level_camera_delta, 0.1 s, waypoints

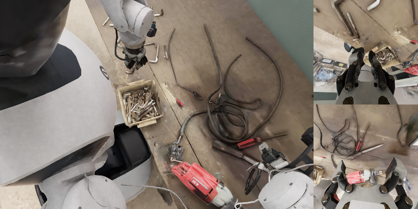R 334 555 30, 44 82 36, 65 -1 -76, 120. L -76 679 395, -4 100 -2, 87 2 -50, 13. Camera 775, 0 94 33, 100 0 0

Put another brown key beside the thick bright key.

L509500481495500502499
